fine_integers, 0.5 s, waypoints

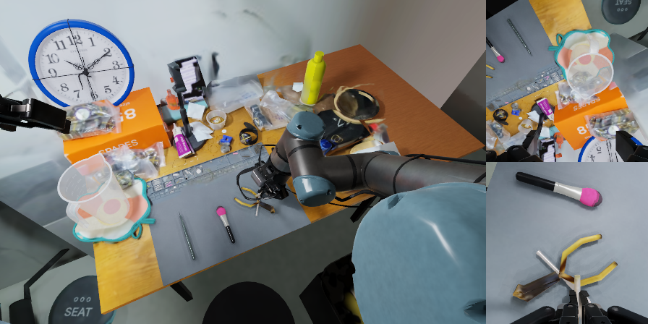R 482 -36 19, 2 26 -97, 79 58 17, 6. L 379 356 413, 47 -1 -88, 3 100 0, 88. Camera 73 5 752, 58 3 -82, 3 -100 -1
48226,-3576,1911,-13398,-27075,-3704,561,37904,35612,41255,433,26522,-40,8758

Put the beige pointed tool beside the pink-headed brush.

48198,-3595,7848,-13382,-27020,-3648,38,37906,35615,41258,433,26521,-38,8760
